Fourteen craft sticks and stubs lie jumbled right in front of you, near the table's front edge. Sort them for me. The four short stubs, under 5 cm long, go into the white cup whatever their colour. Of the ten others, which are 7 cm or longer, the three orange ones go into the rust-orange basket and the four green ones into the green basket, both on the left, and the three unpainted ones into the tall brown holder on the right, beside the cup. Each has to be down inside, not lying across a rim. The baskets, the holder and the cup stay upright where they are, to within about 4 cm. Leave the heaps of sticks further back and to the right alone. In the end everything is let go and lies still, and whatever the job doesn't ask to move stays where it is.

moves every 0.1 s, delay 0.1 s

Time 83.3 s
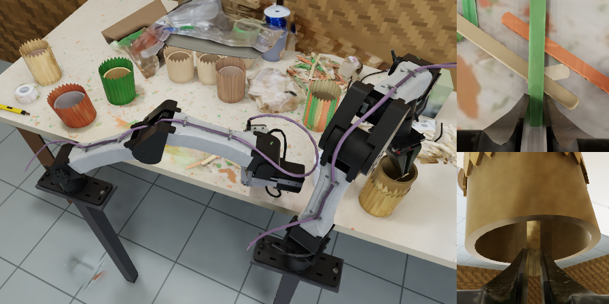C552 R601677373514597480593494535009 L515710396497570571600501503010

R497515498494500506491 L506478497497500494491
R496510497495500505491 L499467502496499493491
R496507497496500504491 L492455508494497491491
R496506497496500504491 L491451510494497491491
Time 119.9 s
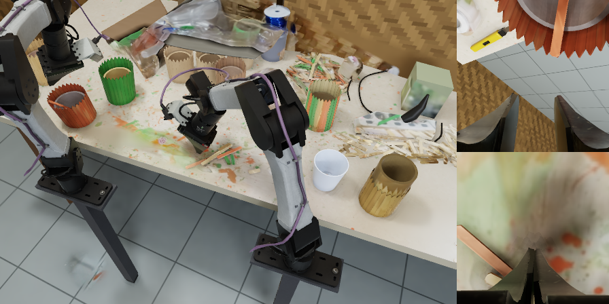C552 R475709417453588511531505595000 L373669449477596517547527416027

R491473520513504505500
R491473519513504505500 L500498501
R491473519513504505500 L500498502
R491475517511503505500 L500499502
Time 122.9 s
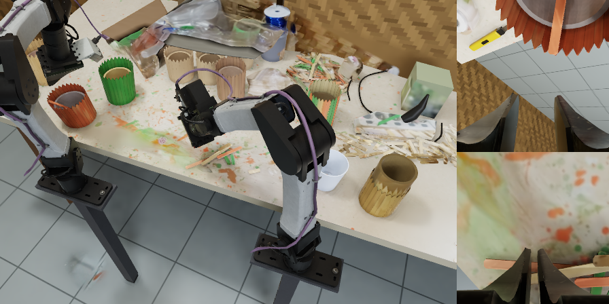C552 R475698417468576557588501548006 L373669449477596517547526416027

R506490504510532506505
R507490504510532505500
R508492503511532505500
R509492502511533504500
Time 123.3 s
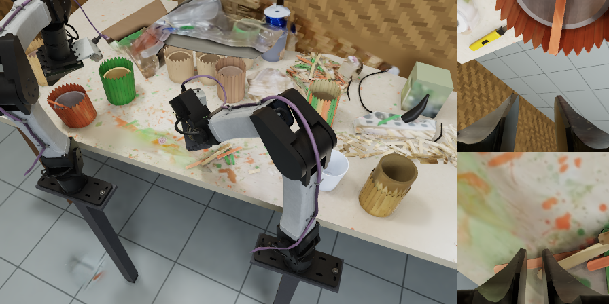C552 R475697415482571568597503523012 L373669449477596517547526416027

R510495500510533503500
R512497499510533502500
R514501499509533500505
R514503499508533498505
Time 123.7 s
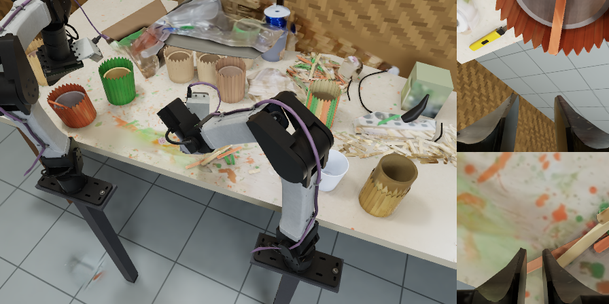C552 R476695414498565576600507496013 L373669449477596517547526416027

R513506499508533497505
R514507498508533496500
R516509496508533494500
R517509495508532493500
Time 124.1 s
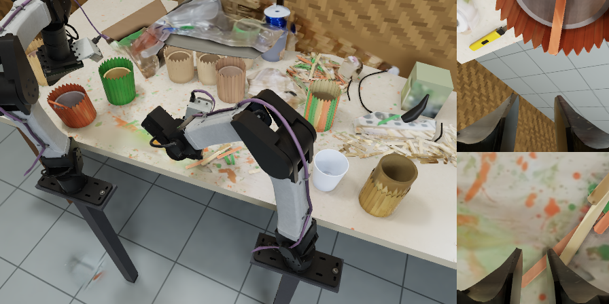C552 R476696413519561577594511468019 L373669449477596517547526416027

R519509494508532492500
R521509492507530490500
R521505493506523490500
R522505492505517489505
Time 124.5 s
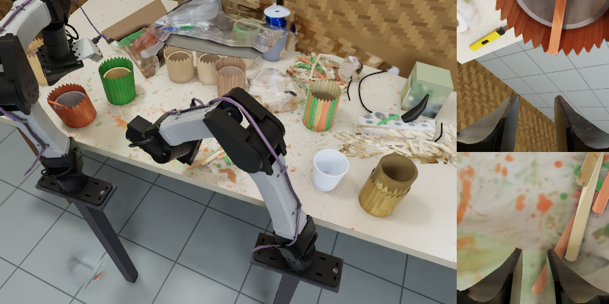C552 R476700412540558571581514443019 L373669449477596517547526416027

R522504493504513488505
R517506494503511488500
R515506495502508488500
R514503495502505488500
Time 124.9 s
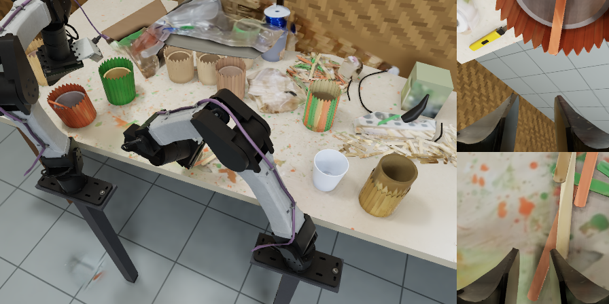C552 R478702411551556565571515431023 L373669449477596517547526416027

R513500497501502489500
R511499498501500489500
R509499499500499489500
R509500499500499489500
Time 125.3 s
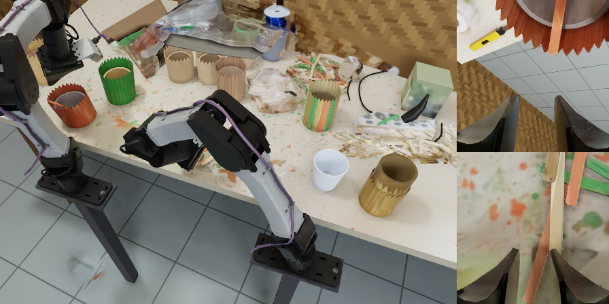C552 R479702410554555564568516429023 L373669449477596517547526416027

R508500499500498490500
R508499498499499492500
R506498498499499494500
R504499499499500497500
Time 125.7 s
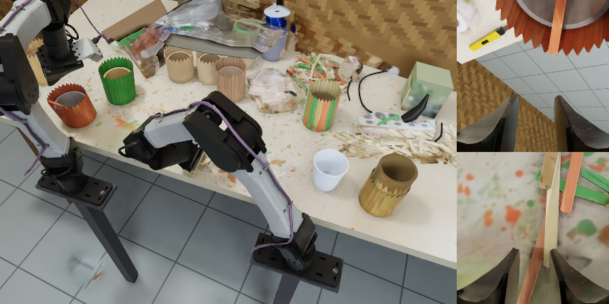C552 R481702410557550565570511429023 L373669449477596517547526416027

hold
hold
hold
hold
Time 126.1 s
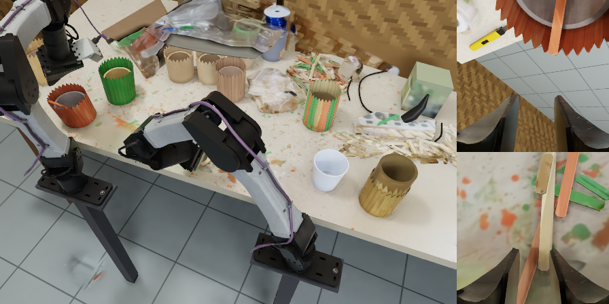C552 R482702410558549565570509430023 L373669449477596517547526416027

R499510498499499498500
R499518497498499497500
R501524496496499495500
R503524496496500495500
R502518498497500497500
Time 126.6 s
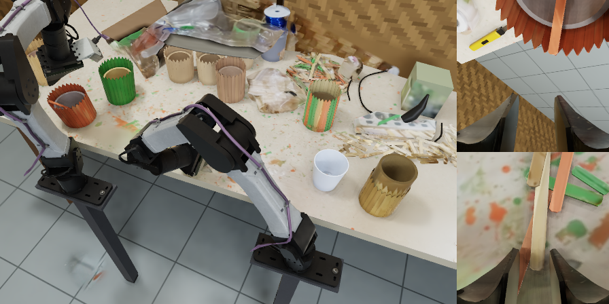C552 R483707409561548563571503430023 L373669449477596517547526416027

R500512499498500498500
R500510498498500500494
R500510497498501500494
R500510496
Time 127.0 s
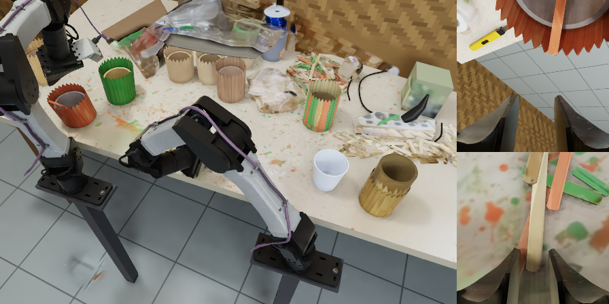C552 R483708409562546564572500431020 L373669449477596517547526416027

R500510496497501501500
R501510496497501502500
R501510496497501502500
R500510496497501502482
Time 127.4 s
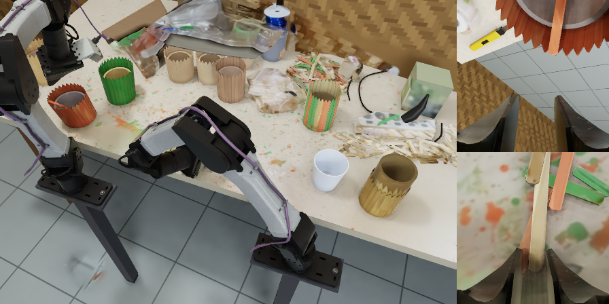C552 R483708410562545564572500431018 L373669449477596517547526416027

R500510496497501502482
R502510495496501501490
R502510495497501501490
R502509495497501501490
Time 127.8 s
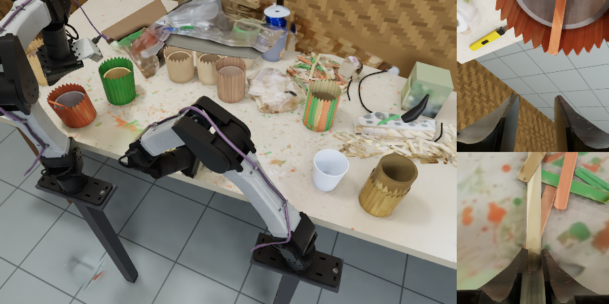C552 R483709410562545565572501431010 L373669449477596517547526416027

R501509496497501501490
R501509496497501501490
R502497494498501502490
R503485491498501503490
R508475486498501503490
R512466480498501503490
R514460479499501503490
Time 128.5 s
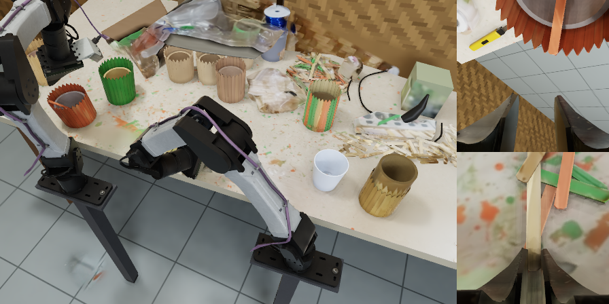C552 R484708408562547563572500430010 L373669449477596517547526416027

R514455481
R511460489
R508468494
R506475498
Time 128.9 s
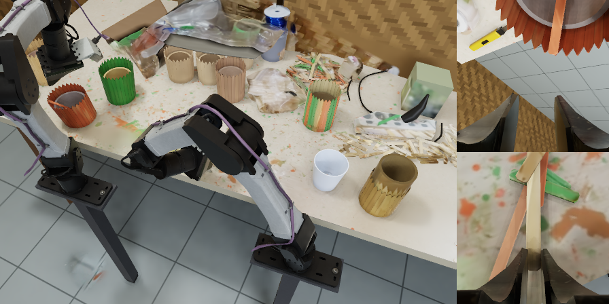C552 R487702402561549562571500430010 L373669449477596517547526416027

R505478499
R504477500
R504477500
R503479500
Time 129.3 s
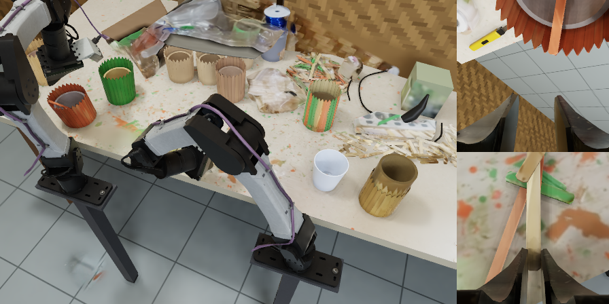C552 R487701402562550561571500429010 L373669449477596517547526416027

R502484501
R501492502
R501497503
R500498503
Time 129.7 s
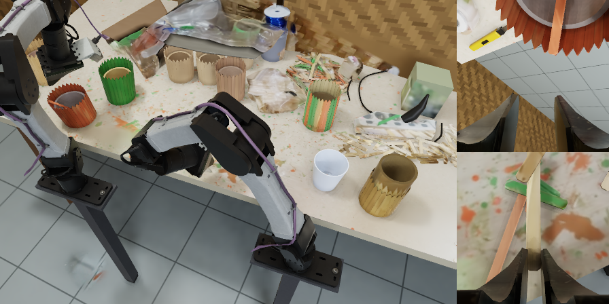C552 R488697401561549562571501429010 L373669449477596517547526416027

R500499503
R499500502
hold
hold
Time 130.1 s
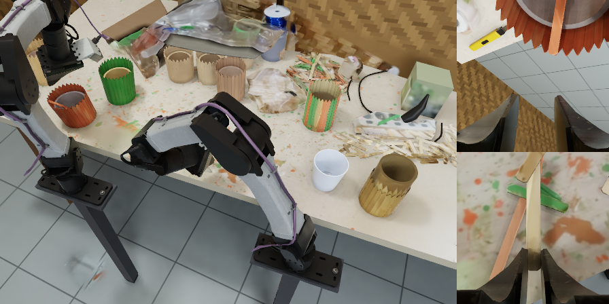C552 R488696402561548563571501430010 L373669449477596517547526416027

hold
hold
R507503500498499502490
R514505499497497504490
R524505499493494507490
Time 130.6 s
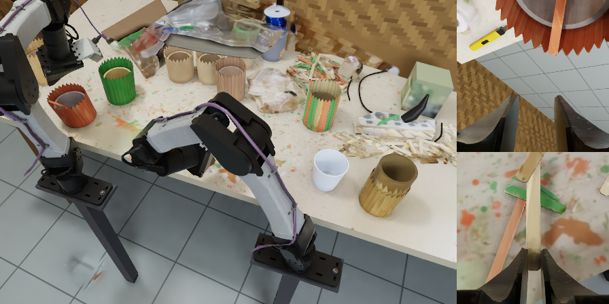C552 R490697401561548563572500430010 L373669449477596517547526416027

R526503502490492511490
R527503505486490515490
R523506505483487516490
R518507506480484517490
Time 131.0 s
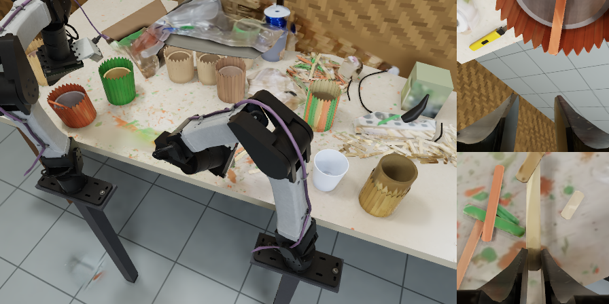C552 R504696399555557561574501432010 L373669449477596517547526416027

R513506508479481517490
R508503510478479517490
R505500510478478517490
R501497511478477517490
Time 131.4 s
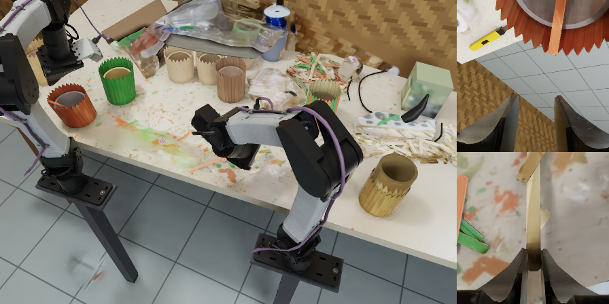C552 R516696399543574551578499437010 L373669449477596517547526416027

R500494511478476517490
R496488514479476518490
R494482516479476518490
R493485515478477517490
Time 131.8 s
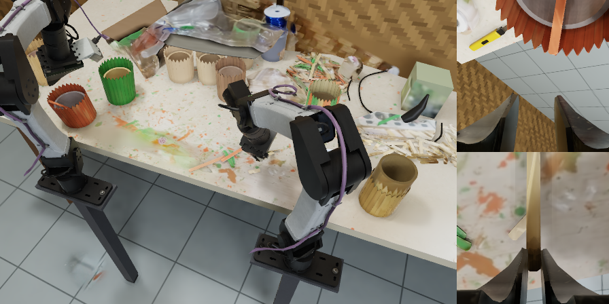C552 R521694402527589537584497446010 L373669449477596517547526416027

R494491512476477515490
R495493510475478515490
R496492510475479515490
R494487504480482514490
